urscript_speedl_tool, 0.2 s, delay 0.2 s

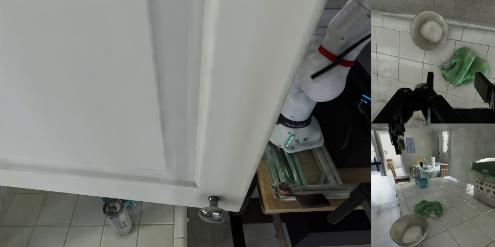R -38 514 698, -4 96 28, 12 28 -95, 55. Camera 819, 0 75 66, 100 0 0

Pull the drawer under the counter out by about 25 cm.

speedl(in_tool([0.014, 0.100, 0.038, 0.13, -0.08, 0.00]), a=5)
rq_move(88)
